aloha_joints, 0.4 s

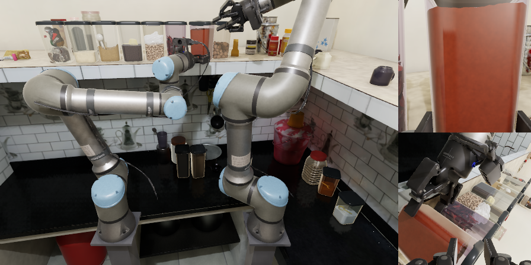R joints 56 -101 44 -8 -27 121, 354 -104 1021, 32 86 -40, -35 50 79, 34. L joints 13 -107 114 -188 -38 0, 433 -32 887, 90 -44 3, -44 -90 0, 87. Camera -644 -30 1058, 88 0 -47, 0 -100 0
[0.232, -1.860, 1.989, -3.275, -0.672, 0.002, 0.99, 0.975, -1.757, 0.776, -0.143, -0.464, 2.105, 0.38]

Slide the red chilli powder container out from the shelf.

[0.232, -1.860, 1.989, -3.275, -0.672, 0.002, 0.83, 0.907, -1.645, 0.739, 0.102, -0.322, 2.325, 0.38]
